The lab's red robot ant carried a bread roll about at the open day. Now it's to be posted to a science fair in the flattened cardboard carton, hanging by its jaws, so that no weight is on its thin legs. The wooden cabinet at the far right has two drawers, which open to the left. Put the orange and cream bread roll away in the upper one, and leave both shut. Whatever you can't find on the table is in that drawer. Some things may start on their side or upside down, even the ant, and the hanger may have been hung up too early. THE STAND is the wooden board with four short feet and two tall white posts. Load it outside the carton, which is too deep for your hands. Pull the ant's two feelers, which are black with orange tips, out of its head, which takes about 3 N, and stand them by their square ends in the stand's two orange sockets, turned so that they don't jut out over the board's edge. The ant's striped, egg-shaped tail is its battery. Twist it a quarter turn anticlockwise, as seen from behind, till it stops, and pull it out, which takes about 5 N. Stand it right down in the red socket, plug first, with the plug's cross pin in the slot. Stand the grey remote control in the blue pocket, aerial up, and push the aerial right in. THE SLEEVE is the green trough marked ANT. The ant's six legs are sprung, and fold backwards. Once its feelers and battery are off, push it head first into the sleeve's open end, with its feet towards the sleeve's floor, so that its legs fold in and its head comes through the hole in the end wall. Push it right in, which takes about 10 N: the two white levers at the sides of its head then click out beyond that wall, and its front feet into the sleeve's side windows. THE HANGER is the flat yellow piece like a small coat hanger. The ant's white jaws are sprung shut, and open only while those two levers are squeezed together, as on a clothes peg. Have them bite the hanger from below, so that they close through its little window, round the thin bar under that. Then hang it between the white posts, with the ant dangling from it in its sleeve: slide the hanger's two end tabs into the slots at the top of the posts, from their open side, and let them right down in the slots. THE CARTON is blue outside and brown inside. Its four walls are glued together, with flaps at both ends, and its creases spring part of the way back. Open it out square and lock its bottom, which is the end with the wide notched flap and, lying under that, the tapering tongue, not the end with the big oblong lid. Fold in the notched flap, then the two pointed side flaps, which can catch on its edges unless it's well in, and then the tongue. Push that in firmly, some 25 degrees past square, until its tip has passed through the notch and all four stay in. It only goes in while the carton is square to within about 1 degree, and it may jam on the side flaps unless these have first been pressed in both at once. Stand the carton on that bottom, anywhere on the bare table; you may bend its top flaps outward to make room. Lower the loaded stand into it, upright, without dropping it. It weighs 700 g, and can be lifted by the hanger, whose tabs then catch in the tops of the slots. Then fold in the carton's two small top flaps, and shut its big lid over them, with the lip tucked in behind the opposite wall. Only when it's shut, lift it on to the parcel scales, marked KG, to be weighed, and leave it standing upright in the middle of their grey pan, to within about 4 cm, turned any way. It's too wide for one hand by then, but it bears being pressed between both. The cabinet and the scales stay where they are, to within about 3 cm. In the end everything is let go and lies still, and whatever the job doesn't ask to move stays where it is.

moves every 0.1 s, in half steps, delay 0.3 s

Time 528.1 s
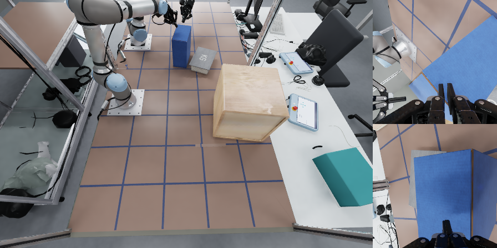C560 R488673568557582490419557513000 L499682603468557424569569523009

L500502500501504493500
L497508499508514479500
L498516496516532455500
L501522497528548432500
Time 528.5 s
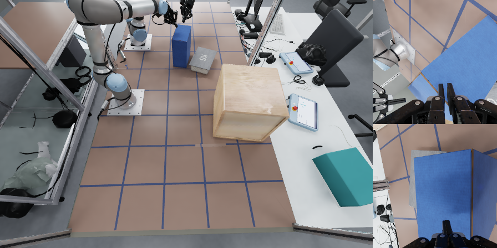C560 R488673568557582490419557513000 L499682603468559425571567523009

L508522498537564414500
L516514501544574404500
L526504503545576404500
L529494504543570413500
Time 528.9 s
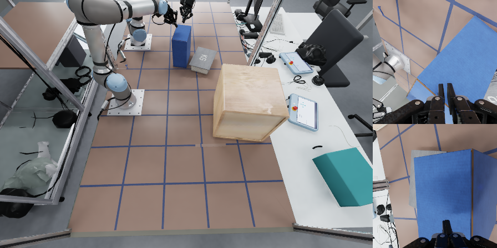C560 R488673568557582490419557513000 L499684603471568433583553518009

L526490503535554433500
L517490503523536456500
L510494502514522474500
L504498500507510488500
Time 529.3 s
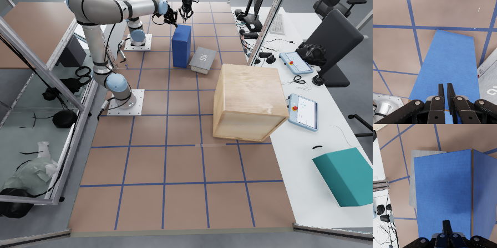C560 R488673568557582490419557513000 L502685603485588454599515496009

L500502500502506495500
hold
hold
hold
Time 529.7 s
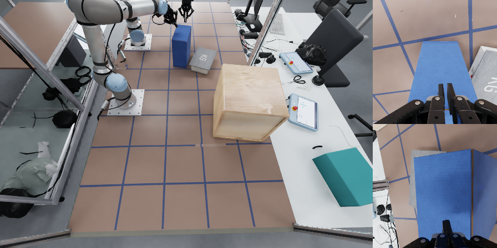C560 R488673568557582490419557513000 L504683604494593463599500484009

hold
hold
hold
hold
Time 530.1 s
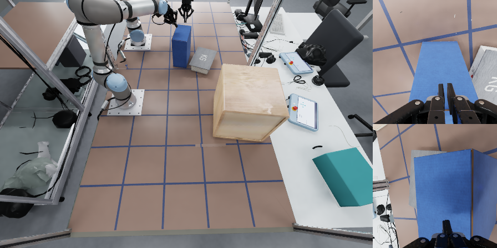C560 R488673568557582490419557513000 L503684603494593463599500483009

R502502490502500504500
R509508463504498514500
R516518426510498526500
R521524389518496538500
R517526362527494547500
R508524353535492550500
R496518360540490548500
